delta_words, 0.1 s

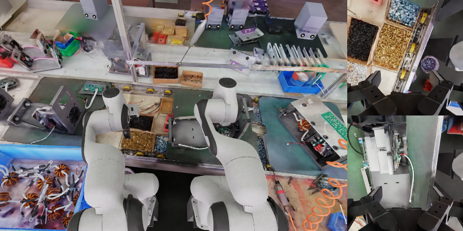R 228 893 522, 2 100 1, -5 1 -100, 85. L -237 942 502, 3 100 0, 22 -1 -98, 85. Camera 1195, 1 84 54, 100 -1 0

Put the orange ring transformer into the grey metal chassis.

R right 25 up 53 near 15 cw 6 L left 80 up 7 near 52 tipaway 3 ccw 20 tipright 1
